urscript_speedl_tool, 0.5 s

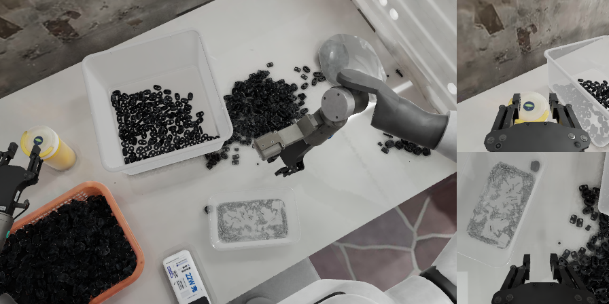R 111 923 240, -42 88 -24, -46 2 89, 28. L -419 805 243, 13 19 97, 99 0 -13, 40. Camera 1016, 0 96 28, 100 0 0

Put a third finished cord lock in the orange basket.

speedl(in_tool([-0.128, -0.028, -0.061, -0.01, -0.12, 0.00]), a=5) # right
rq_move(155) # right
speedl(in_tool([0.000, 0.000, 0.000, 0.00, 0.00, 0.00]), a=5) # left
rq_move(115) # left
